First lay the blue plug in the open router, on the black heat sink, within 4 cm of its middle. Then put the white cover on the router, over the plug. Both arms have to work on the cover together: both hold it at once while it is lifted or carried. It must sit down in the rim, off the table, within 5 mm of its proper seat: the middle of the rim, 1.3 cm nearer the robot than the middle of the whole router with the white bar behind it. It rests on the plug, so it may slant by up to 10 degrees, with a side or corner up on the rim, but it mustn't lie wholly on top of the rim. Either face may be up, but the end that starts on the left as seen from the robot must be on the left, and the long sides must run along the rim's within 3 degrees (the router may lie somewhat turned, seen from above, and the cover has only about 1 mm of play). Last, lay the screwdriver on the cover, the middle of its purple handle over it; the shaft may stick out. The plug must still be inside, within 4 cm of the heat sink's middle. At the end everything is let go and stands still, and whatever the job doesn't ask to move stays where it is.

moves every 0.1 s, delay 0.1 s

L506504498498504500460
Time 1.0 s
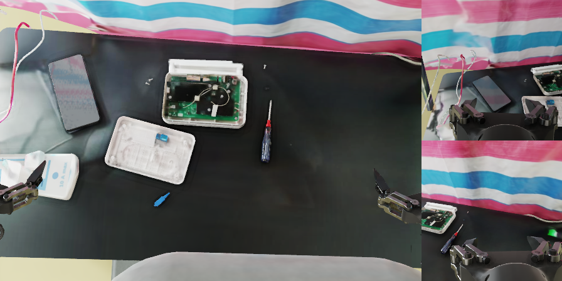C577 R581724296480560578597501524090e592654147 L418725299526559577595496471089e411678156

L513509497495508500460
L525519493490515501460
L535525491487521501468e433480529
L545531489485525504479e420477546
L550538484483528507489
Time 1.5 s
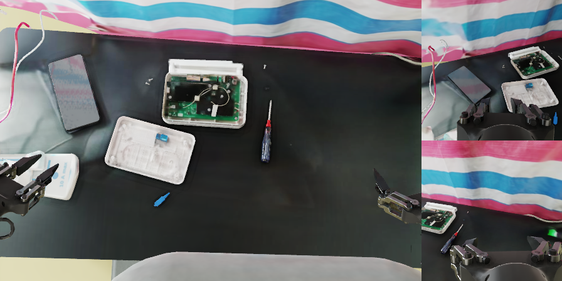C577 R581724296480560578597501524090e592654147 L428730297540567563588492453038e397675163

L556539484483526510500
L556540485484522515500e404425661
L555544476487518517500e443447662
L530534480487511518500e472455640
L523544478485509528500e500452688
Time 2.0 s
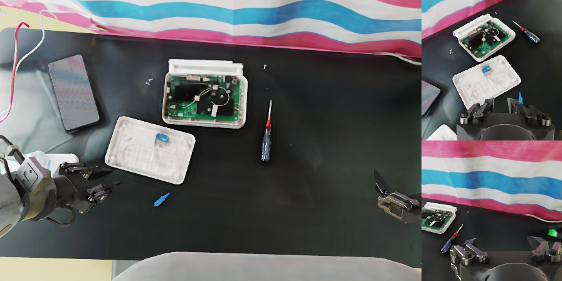C577 R581724296480560578597501524090e592654147 L459745291549582529565487425028e362660212

L505541480486506529500e505448669
L499552475484504538500e527454690
L493563473482503546500e551464704
L478565474484503550500e559461694
L461565476488504552500e564455677
